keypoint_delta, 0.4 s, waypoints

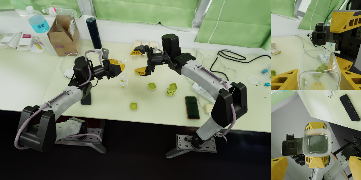R 11 576 466, -95 30 8, 23 85 -47, 79. L -58 591 462, 90 2 43, 38 -52 -76, 46. Camera 852, 2 88 48, 100 -2 0

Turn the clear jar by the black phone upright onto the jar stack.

R500500500501504498499497502 L502499498496504509504492493
